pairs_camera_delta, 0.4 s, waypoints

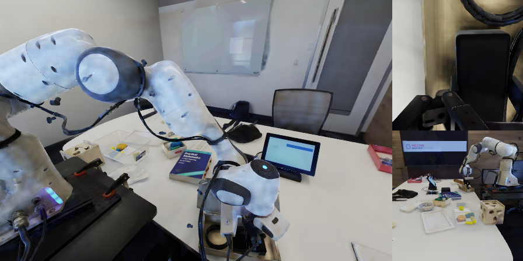R 184 399 557, 2 89 46, 18 -46 87, 54. Camera 633, -2 -89 -46

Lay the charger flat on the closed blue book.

position x=-12 y=-47 z=-23 rotation rx=-0.3 ry=-0.6 rz=-0.4 grip=-41
